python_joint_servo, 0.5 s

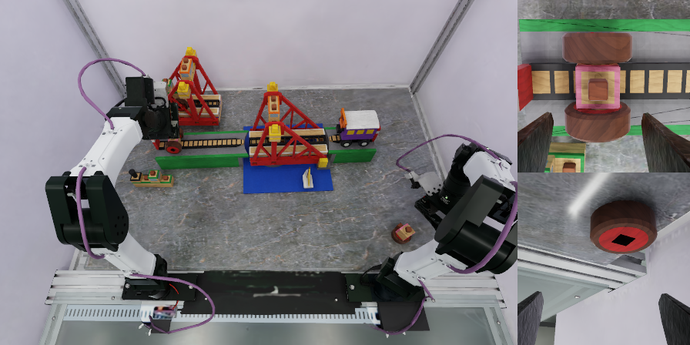R joints -35 92 59 -64 14 -63, 142 -493 78, -23 -13 -96, 49 -87 0, 73. L joints 1 96 78 -33 0 -1, 424 311 149, 62 1 -79, 2 -100 1, 55. Camera -110 4 850, 49 3 -87, 1 -100 -3
right.servo_j([-0.615, 1.598, 1.030, -1.120, 0.251, -1.096])
right.gripper.move(0.073)
left.servo_j([0.019, 1.673, 1.362, -0.585, 0.006, -0.015])
left.gripper.move(0.055)

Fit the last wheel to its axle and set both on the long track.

right.servo_j([-0.645, 1.694, 1.035, -1.046, 0.318, -1.123])
right.gripper.move(0.074)
